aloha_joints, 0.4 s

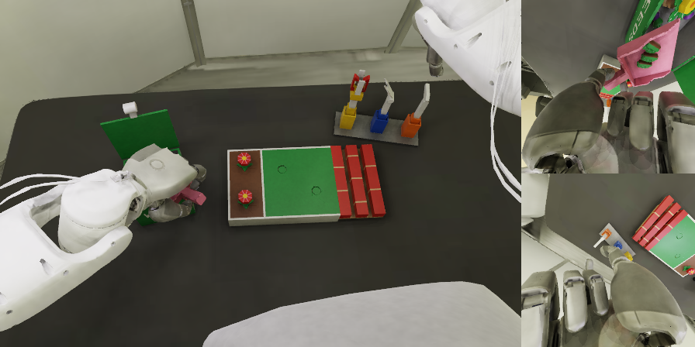R joints 105 -15 -27 38 -92 48 -8, 656 -269 228, -12 -46 -88, -97 24 1, 27, tips -49 -72 197, -46 -106 197, -28 -73 100, -8 -77 94, 10 -85 84. L joints 89 -66 -15 107 -106 7 -7, 459 184 126, 16 -12 -98, 94 -30 18, 18, tips -47 79 192, -46 105 190, -28 77 99, -7 79 94, 11 86 83. Camera 174 71 766, 45 -2 -89, -4 -100 0
[1.558, -1.146, -0.269, 1.866, -1.852, 0.117, -0.120, 0.19, -0.047, 0.079, 0.192, -0.046, 0.105, 0.190, -0.028, 0.077, 0.099, -0.007, 0.079, 0.094, 0.011, 0.086, 0.083, 1.831, -0.269, -0.479, 0.656, -1.602, 0.831, -0.143, 0.29, -0.049, -0.072, 0.197, -0.046, -0.106, 0.197, -0.028, -0.073, 0.100, -0.008, -0.077, 0.094, 0.010, -0.085, 0.084]

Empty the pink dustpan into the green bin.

[1.538, -1.153, -0.219, 1.768, -1.628, 0.092, -0.021, 0.00, -0.048, 0.078, 0.193, -0.046, 0.106, 0.190, -0.028, 0.077, 0.099, -0.007, 0.079, 0.094, 0.011, 0.086, 0.083, 1.831, -0.269, -0.479, 0.656, -1.602, 0.831, -0.143, 0.31, -0.050, -0.072, 0.197, -0.046, -0.106, 0.197, -0.028, -0.073, 0.100, -0.008, -0.077, 0.094, 0.010, -0.085, 0.084]
